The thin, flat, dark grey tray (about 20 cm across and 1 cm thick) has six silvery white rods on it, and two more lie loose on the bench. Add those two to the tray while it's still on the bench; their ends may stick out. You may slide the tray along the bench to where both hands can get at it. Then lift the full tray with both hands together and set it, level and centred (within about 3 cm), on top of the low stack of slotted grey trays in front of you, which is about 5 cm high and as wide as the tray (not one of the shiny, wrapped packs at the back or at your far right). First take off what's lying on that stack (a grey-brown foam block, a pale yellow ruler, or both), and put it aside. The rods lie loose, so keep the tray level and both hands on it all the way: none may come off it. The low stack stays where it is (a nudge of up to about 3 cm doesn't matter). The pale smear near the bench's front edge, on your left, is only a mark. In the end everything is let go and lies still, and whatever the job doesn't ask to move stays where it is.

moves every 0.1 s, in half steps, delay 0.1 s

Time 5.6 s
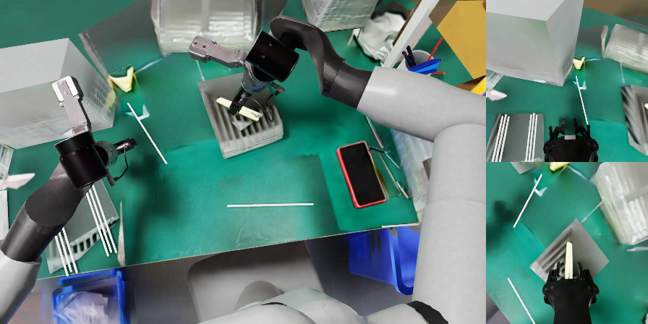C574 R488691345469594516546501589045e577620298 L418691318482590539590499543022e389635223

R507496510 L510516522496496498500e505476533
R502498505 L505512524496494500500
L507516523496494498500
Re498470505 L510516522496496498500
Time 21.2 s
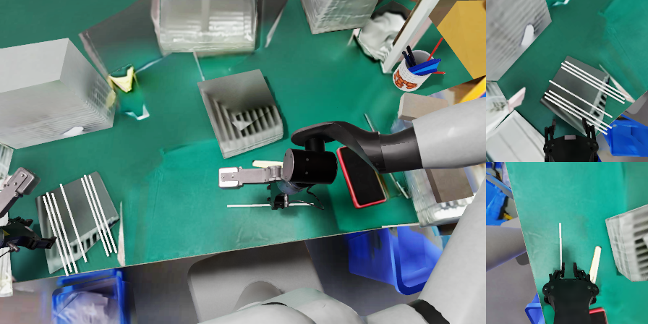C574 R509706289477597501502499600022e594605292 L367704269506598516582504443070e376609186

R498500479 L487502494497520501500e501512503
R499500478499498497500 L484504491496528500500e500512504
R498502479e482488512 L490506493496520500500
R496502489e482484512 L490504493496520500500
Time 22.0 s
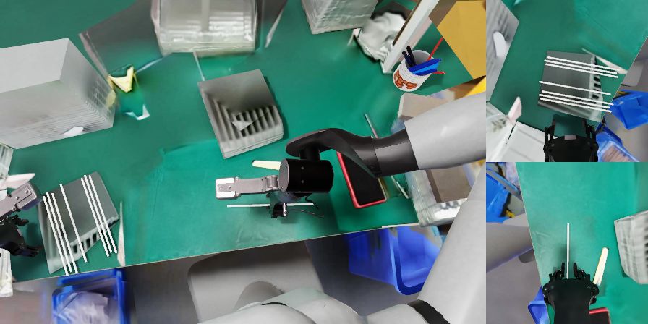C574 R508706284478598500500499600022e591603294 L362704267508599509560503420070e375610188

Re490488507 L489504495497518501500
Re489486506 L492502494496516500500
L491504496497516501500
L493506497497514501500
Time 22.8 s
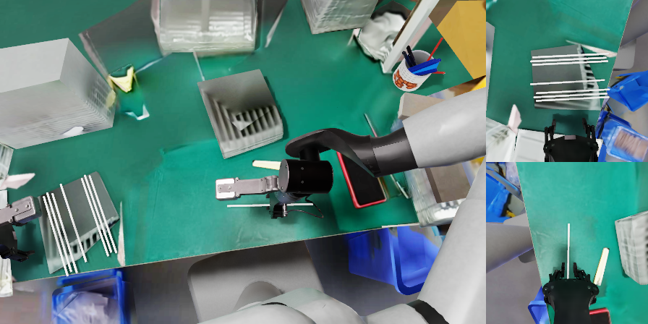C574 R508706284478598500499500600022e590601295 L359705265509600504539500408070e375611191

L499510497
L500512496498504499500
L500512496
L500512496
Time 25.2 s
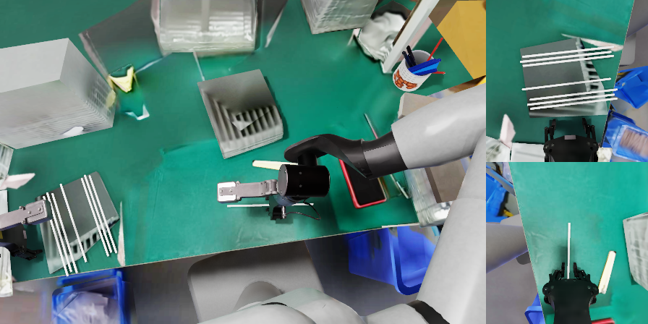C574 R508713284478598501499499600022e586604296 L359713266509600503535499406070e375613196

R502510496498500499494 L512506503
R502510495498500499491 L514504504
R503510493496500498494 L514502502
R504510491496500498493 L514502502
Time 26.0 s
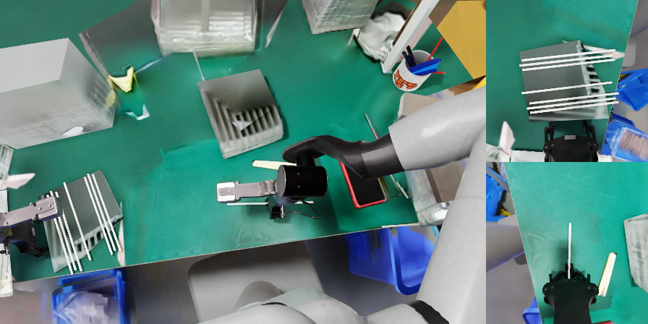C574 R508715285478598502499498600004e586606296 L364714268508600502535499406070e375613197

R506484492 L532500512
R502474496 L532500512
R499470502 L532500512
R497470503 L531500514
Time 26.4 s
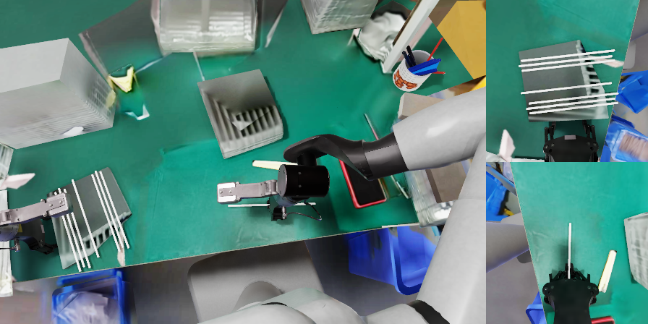C574 R508712284479598500499500600004e588605296 L369714270508600502535499406070e376613197

R495470502500504500497 L531500514
R492476503500506500497 L534500513
R489480504501508503497 L534498513e500492511
R489486504502508501497 L531498514e500492511
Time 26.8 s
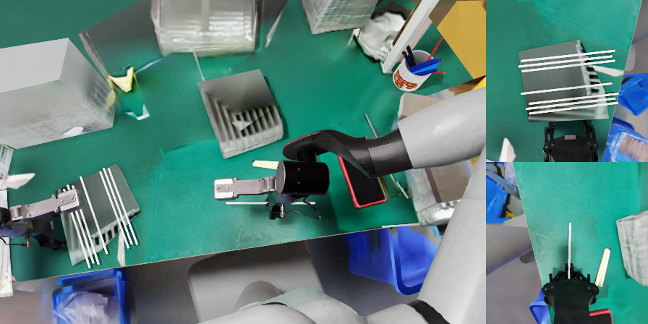C574 R507707284479598501502500600004e588603295 L375714272509600502535499406070e376614199

R490492502500508500497 L529498513
R489496500500508500497 L532500512
R488498503500508500497 L532500512
R486498502499508502497e485494509 L532500512
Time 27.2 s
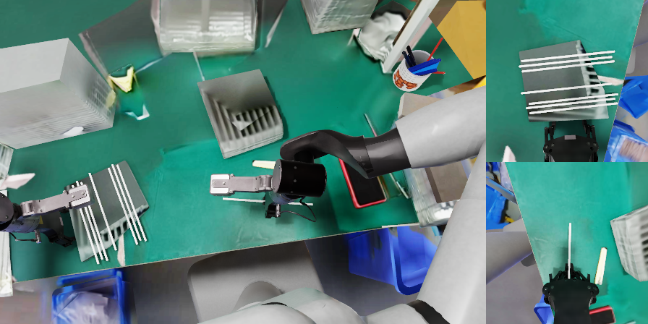C574 R505705284479598502509499600004e588604296 L380714274508600502535499406070e376613201

R488498503500510500497e485494509 L532500512
R491498505501510498497 L534500513
R487500505502508501497 L532498512
R486500502499508502497 L532498512
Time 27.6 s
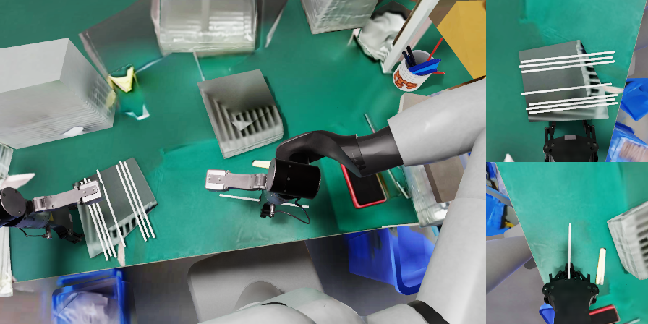C574 R503705285480598504516499599004e585603297 L386714276508600502535499406070e376614203

R487500501499510502497 L532500512
R488500503500510500497 L534500513
R488502501500508500497 L534500513
R486500502500508500497 L532500512
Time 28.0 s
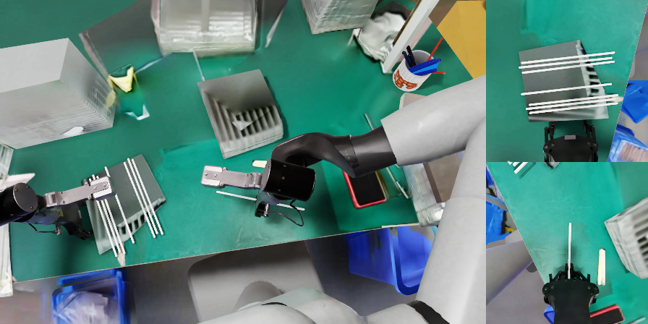C574 R501705285480598505522499597004e583604298 L391714278508600502535499406070e376614205

R487500501500510500497 L532500512
R486500502502510501497 L533500510
R487500501500508500497 L533500510
R486500502499508502497 L533500510
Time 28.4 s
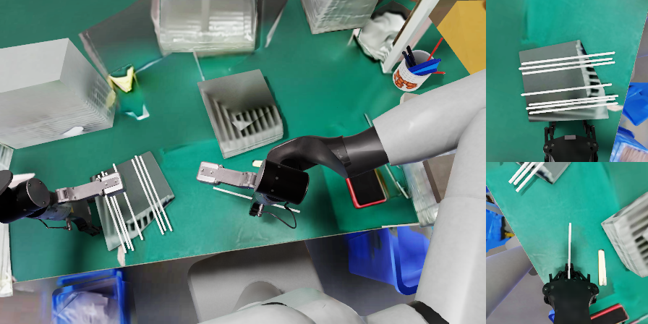C574 R498705286480598507529499596004e580605299 L397714280508600502535499406070e377615208

R487500505499510502497 L532500512
R488500501500510500497 L534500513
R486500502500510500497 L533500510
R487500501500508500497 L533498510
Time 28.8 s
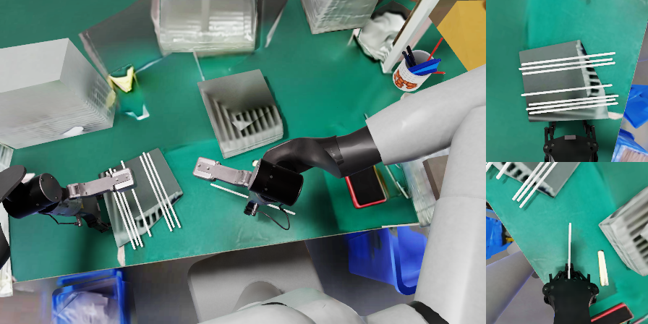C574 R496705286481598508536499593004e578606300 L402714282508600502535499406070e378616211

R488500503500508500497 L533500510
R487500501499510502497 L530500511
R486500502499510502497 L529500508
R487502501500510500497 L525500509
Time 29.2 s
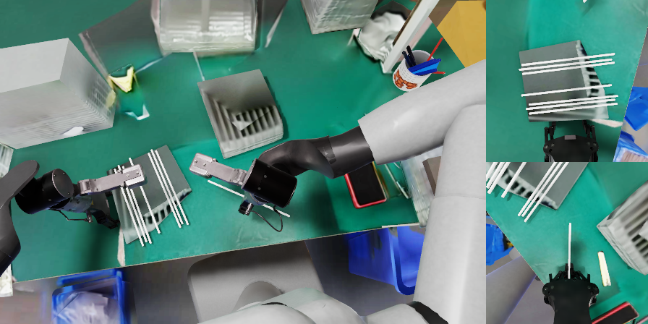C574 R494705287481598510542499591004e575607301 L408714284508600502535499406070e379617214

R486500502500510500497 L521500507
R487500501500508500497 L515500505
R488500503500508500497 L514500504
R488500501499508502497 L504498500
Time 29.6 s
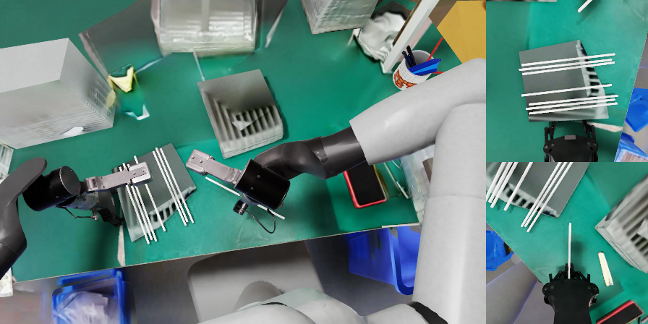C574 R491705287482598511548499588004e573608301 L410714285508600502535499406070e379618215

R488500501499508502497e498518499 L493498495
R494500499e501516498 L488492493502500495460
R496502498 L486488492505500489460
L489490495504500491460
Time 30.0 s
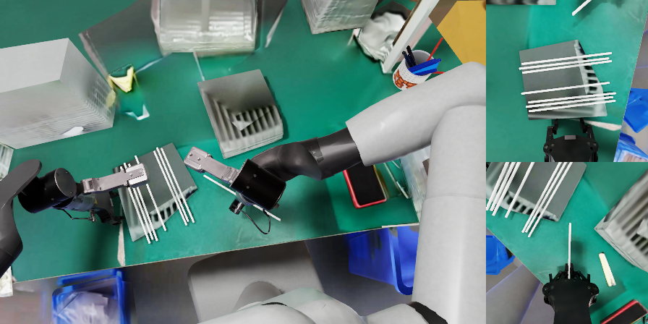C574 R490705287482598512552499585004e572610301 L410713285512599503534499406048e379617213

L489492495503500493462
L492490494504500491473
L488492493504498491490
L489492495503500493500
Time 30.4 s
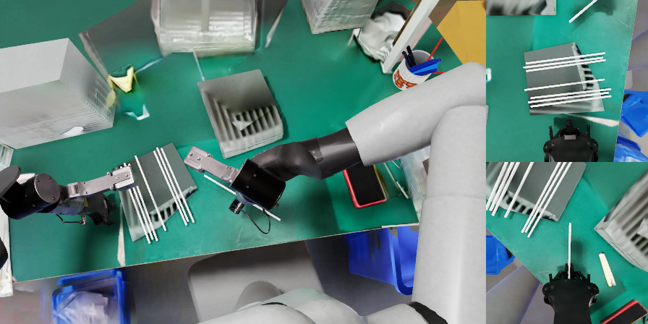C574 R490705288482598511552500585004e572610301 L408711284518598506533500406000e377616209

L493496497
L493496497500500496500
L493494497501500494500
Re505512498 L490494498502498495500
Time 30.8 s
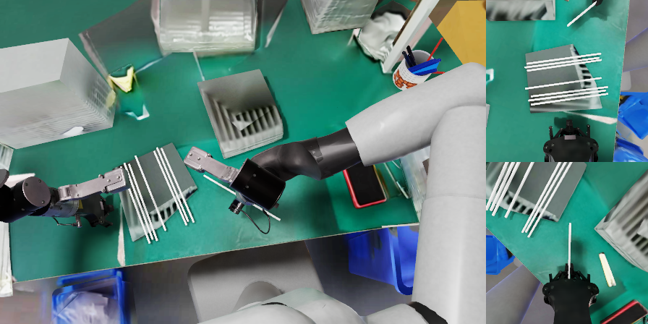C574 R490705288482598511552500585004e572610301 L407710283523597507533499405000e377616206

Re505514498 L493494497502500495500
L493496497502500495500
L493496497
L493496497502500496500
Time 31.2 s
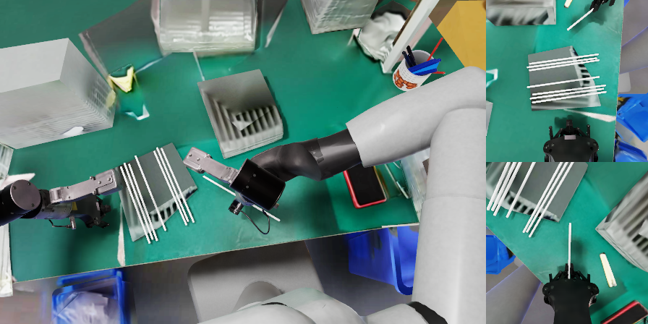C574 R489705287482598511552500586004e573612301 L406708282526596508532499405000e376615204

L493494495502500495500
L492496494502498495500
L493496497501500494500
L493496497
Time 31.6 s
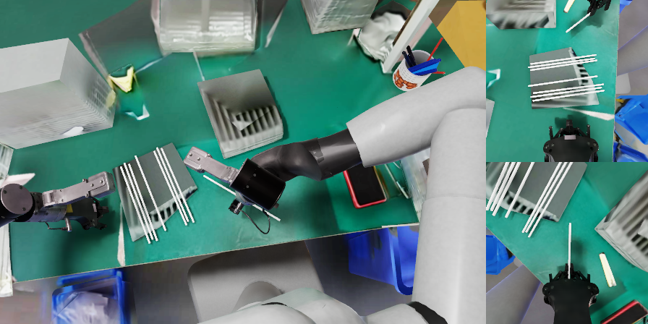C574 R490705287482598511552500585004e573612301 L405707282530595510532500405000e376615202

L492494499502500496500
L495494498
L495498498
hold
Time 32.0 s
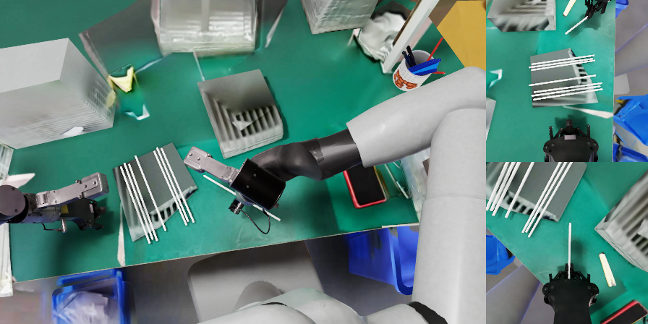C574 R490705287482598511552500585004e572612301 L404706281532594510531499405000e376614201

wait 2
R477500503500506500497
R456500507499514502497
R434498506498518505497
R429500508496520505497
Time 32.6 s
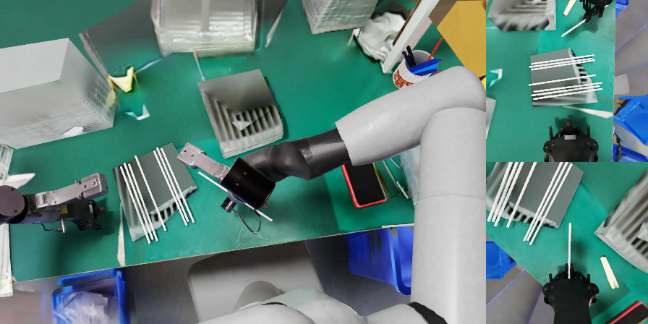C574 R484705289482598512558501581004e568613302 L404706281532594510532499405000e376614201

R424500508496522505497
R452500505498512504497e468526499
R453500503498512504497e469530495
R439502504494520504497
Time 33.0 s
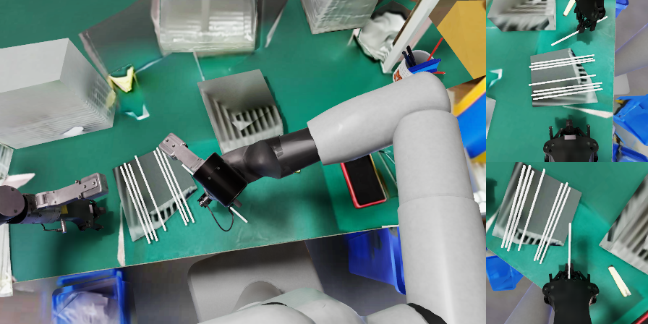C574 R472705291481597513568503573004e558617302 L404706281532594510532499405000e376614201

R423500505496522505497
R452500505498512504497
R452500501497512503497e465528489
R438500506497520503497e453536483
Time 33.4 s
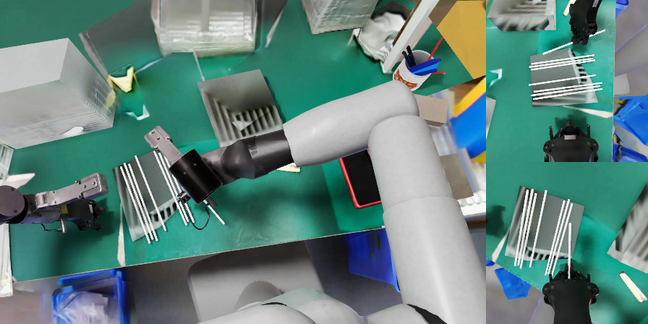C574 R461705293481597513576506564004e549621301 L404706281532594510532499405000e376614201

R423500501495522507497
R452500501496512505497
R453500503497514503497
R436500507497520503497e448534475
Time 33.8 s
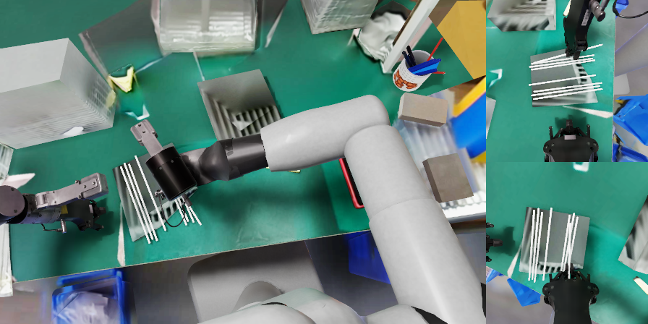C574 R449705294480597513584510554004e540627298 L404706281532594510532499405000e376614201

R424498504496520505497e440540467
R447522496494514504497
R470538498497508503497
R488536497
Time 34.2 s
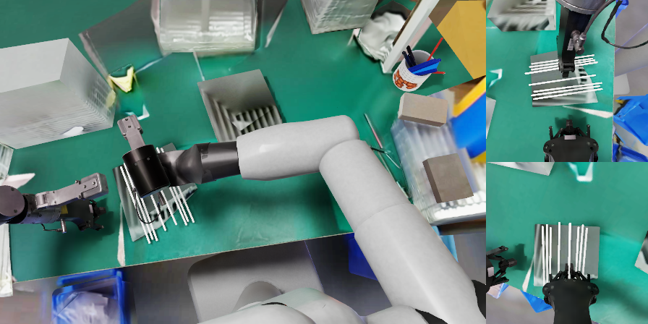C574 R438707296479597514589513543004e531632293 L404706281532594510532499405000e376614201

R496526494e497530483
R498512495500500500514e499526487
R498504490497502501509
R495496496500500500510
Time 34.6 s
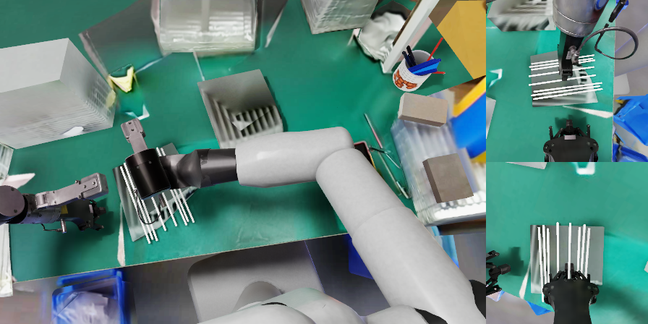C574 R437711296479597514590513542009e530636291 L404706281532594510532499405000e376614201

R501496498
R503478499500498500500
R502458501500494500500
R504462506503480503484
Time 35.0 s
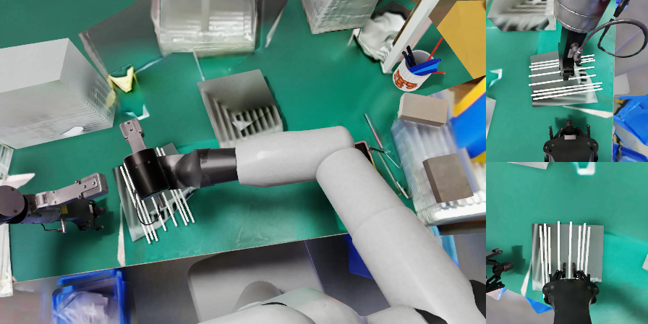C574 R438709295480597513589513543016e531636292 L404706281532594510532499405000e376614201

R512476507505468504484e528492515
R519492511505466502493e534496513
R516498507503466503500
R519500506504464502500
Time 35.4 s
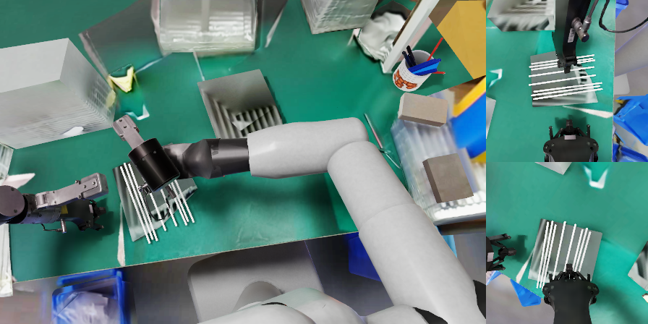C574 R440705297475596511577513562000e536634294 L404706281532594510532499405000e376614201

R520500509505464502500
R518500508505466502500
R521500507504466502500
R519498506504464502500
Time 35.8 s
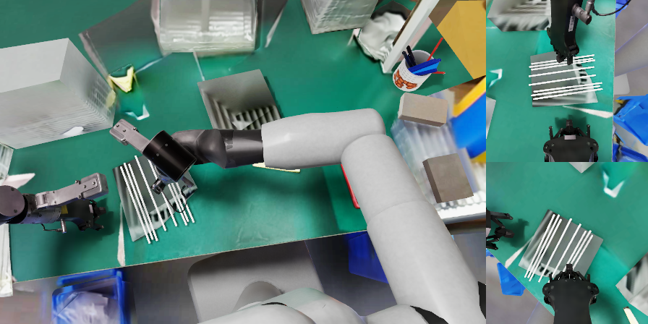C574 R444705298471595506558512581000e541631297 L404706281532594510532499405000e376614201

R520500509505464502500
R519500506505466502500
R522500505504466502500
R519500506504464502500e512454516
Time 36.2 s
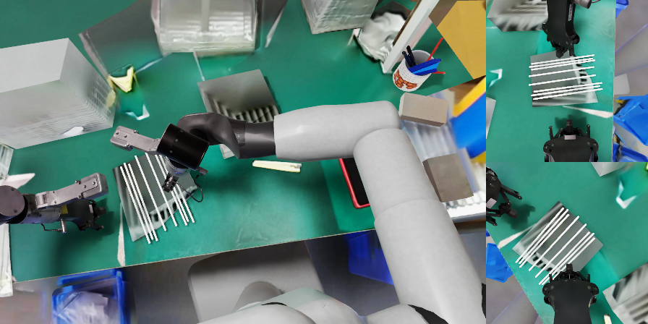C574 R447705300468595503538510592000e546629299 L404706281532594510532499405000e376614201

R520500509504464502500e507442518
R522498514506464501500
R523498512506466501500
R520500509505466502500
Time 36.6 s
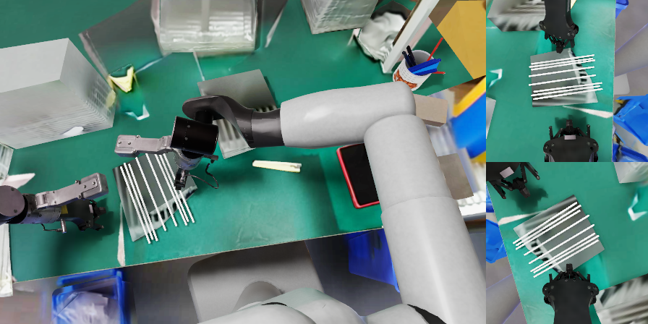C574 R452706301467594495508508599000e548619302 L404706281532594510532499405000e376614201

R520500509504464502500
R522500510504464500500e497452507
R520498513506466501500
R519498511505466502500
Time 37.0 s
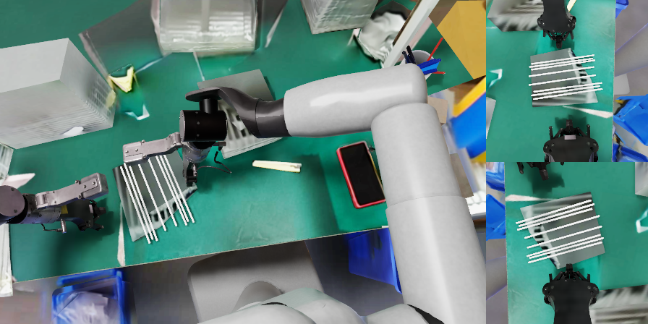C574 R456706303467594490485505599000e549611303 L404706281532594510532499405000e376614201

R517500510504468502500
R514500508503480499500
R511500505504482500500
R510500502504476502500
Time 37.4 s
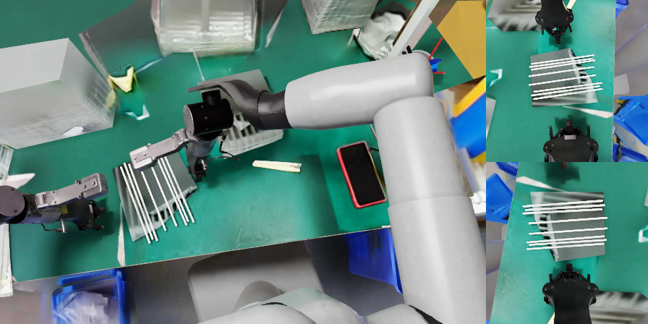C574 R459706305469594486463502593000e548606304 L404706281532594510532499405000e376614201

R512500503502476501500
R511500505502482501500
R509500504502484501500
R506500501500490500500
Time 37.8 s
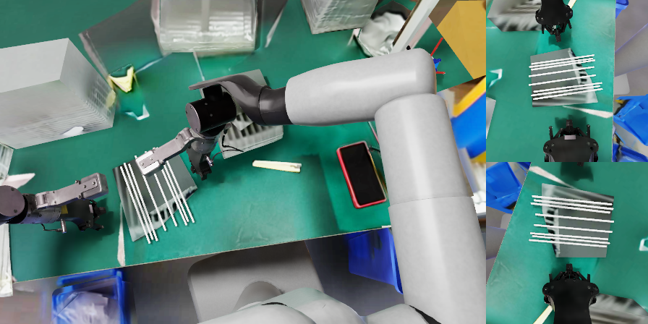C574 R461706305470594483450500586000e548604304 L404706281532594510532499405000e376614201

hold
hold
hold
L505504502501498498500
L513510506
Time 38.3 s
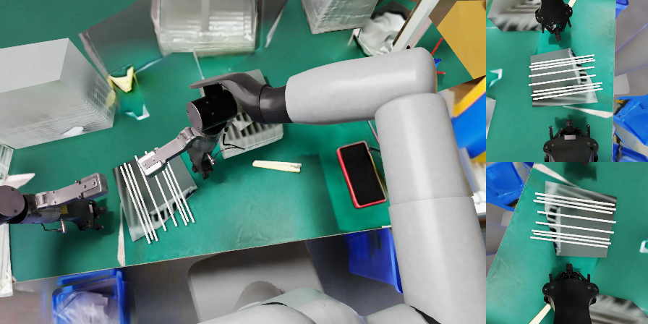C574 R462706305470594482447500585000e548603304 L404707281533594510532499405000e376614201

R498508499 L517514505
R496516498 L519514506
R495522496 L520516504
R495524496 L520518504
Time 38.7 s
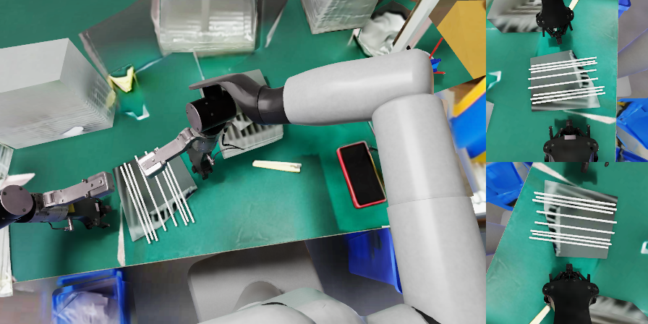C574 R461708305470594482447500585000e547604304 L407709283533594511532500405000e376616203

R495524496 L516520503
R495524496 L512522503500498500500
R497522497 L506522501
R499520497 L503522497
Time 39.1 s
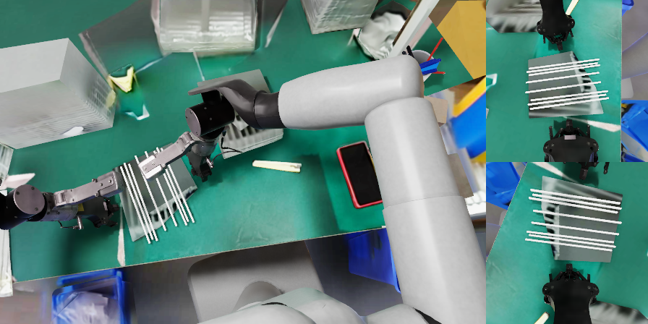C574 R460712305470594482447500585000e545607303 L410712284533594512533500406000e377617204

R499516497 L503516499
R497512497 L504510500
R495508498 L504506502
R495504498 L504506502
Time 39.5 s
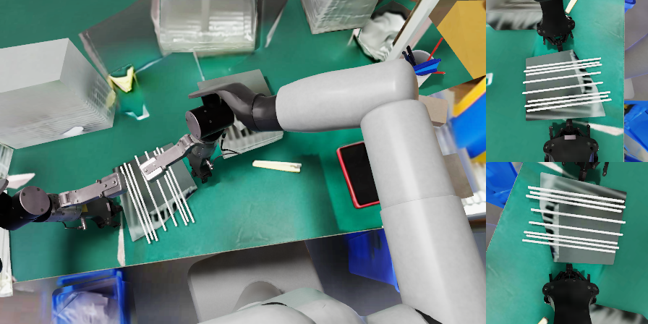C574 R460714305470594482447500585000e544609303 L411715284533594512533500406000e377618205

R495502496 L505504502
R493502495 L507502503
R492502494 L507502503
R492502494 L509502504
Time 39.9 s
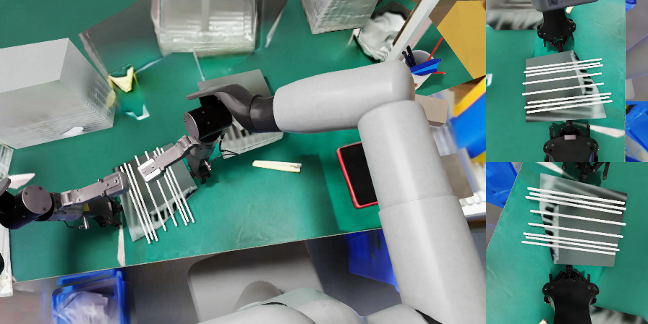C574 R459715304471594482447500585000e543609303 L412715284533594512533500406000e377619206

R490500493 L510500502
R488498493 L514500504
R486494492 L515496505
R484492491 L517494505
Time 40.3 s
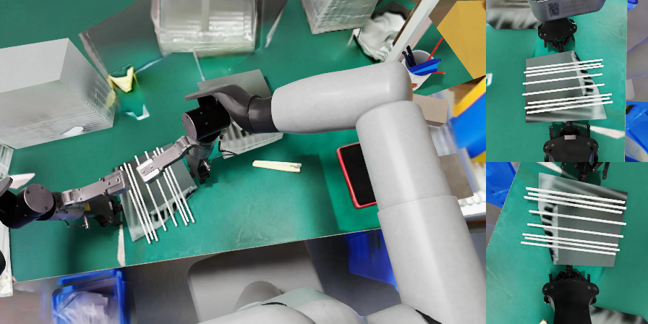C574 R459715304472594482447500585000e542609303 L412715284532594511534500406000e377619206

R484484491 L517486505
R485476489 L517478505
R484468486 L515470506
R483462488 L514466508
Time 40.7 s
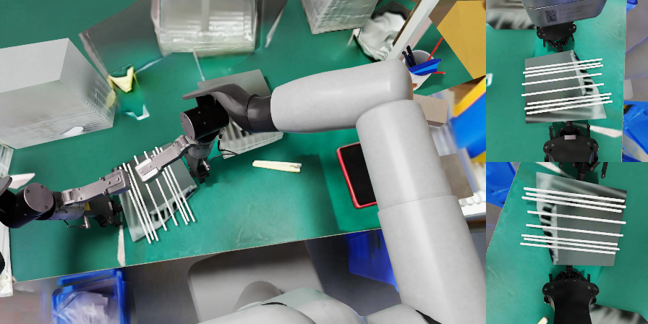C574 R459713305472595483448500585000e542608303 L412713284532594511534499406000e377618206

R485472489 L515474511
R485484489 L515486511
R486490487 L516490507
R486490487 L516490507
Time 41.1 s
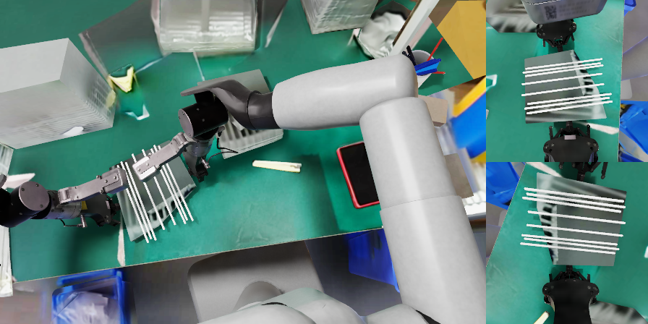C574 R458710305472595483448500585000e543606303 L412711284531594511534499406000e377617205

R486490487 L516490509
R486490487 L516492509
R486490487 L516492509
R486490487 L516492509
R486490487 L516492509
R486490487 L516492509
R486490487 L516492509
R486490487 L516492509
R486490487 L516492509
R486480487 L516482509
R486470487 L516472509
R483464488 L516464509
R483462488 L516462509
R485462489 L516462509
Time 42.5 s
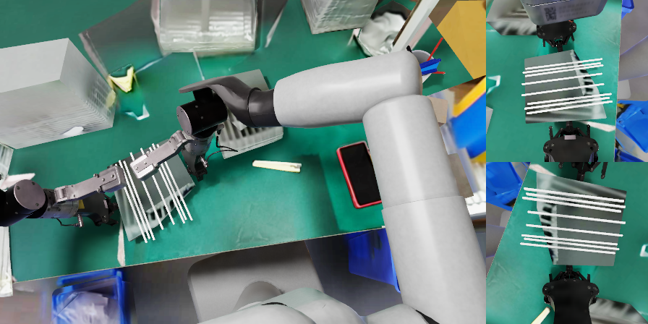C574 R458706304472594482448500585000e544604303 L413706284532594511534499406000e376616204

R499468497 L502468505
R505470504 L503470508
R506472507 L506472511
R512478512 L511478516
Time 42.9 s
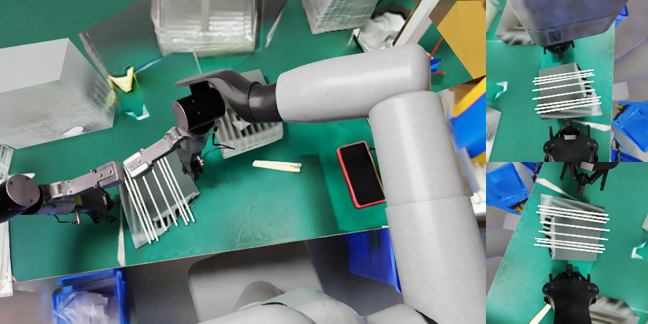C574 R457700303471594482447500585000e545600303 L415700285533594511533499406000e376614204

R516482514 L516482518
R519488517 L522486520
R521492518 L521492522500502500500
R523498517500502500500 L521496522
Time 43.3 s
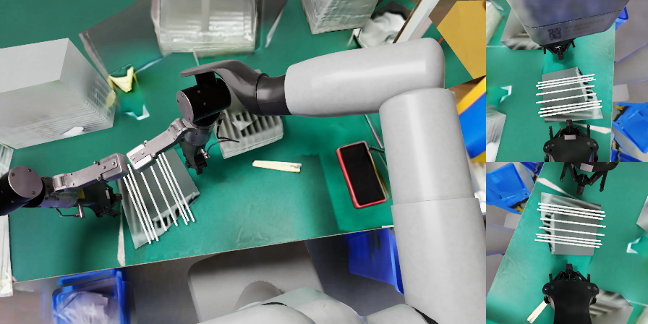C574 R460696306470594482447500585000e548598304 L418697288533594511533499406000e377614207

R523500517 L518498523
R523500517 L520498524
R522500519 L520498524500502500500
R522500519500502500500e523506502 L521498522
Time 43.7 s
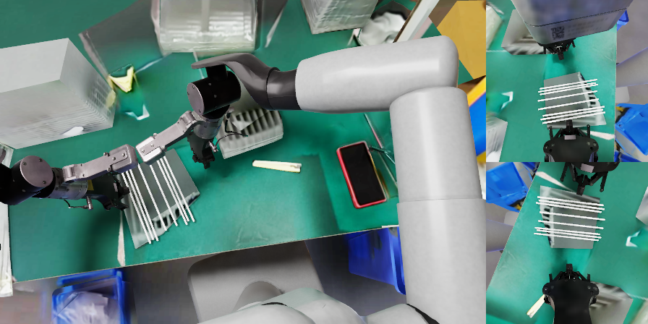C574 R464696310470594482447500585000e552597304 L422697292533594510532499405000e378615212

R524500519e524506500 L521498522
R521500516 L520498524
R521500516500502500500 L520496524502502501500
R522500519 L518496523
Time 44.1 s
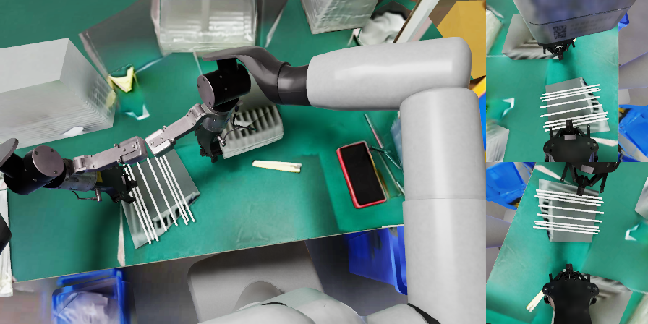C574 R469696313470594482448500585000e555598304 L426697296534594510531499405000e379616217

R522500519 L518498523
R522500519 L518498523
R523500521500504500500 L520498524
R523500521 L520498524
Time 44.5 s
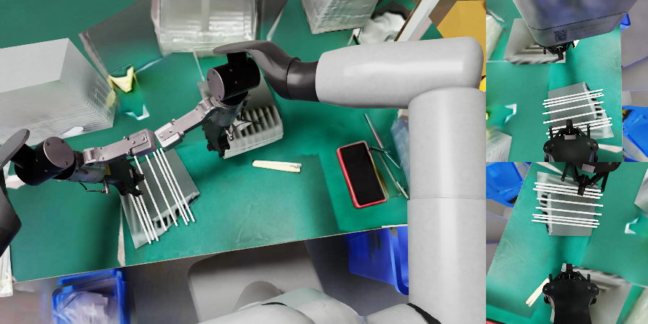C574 R473696317470594483449500586000e558597304 L430697300533594510530499405000e381617221

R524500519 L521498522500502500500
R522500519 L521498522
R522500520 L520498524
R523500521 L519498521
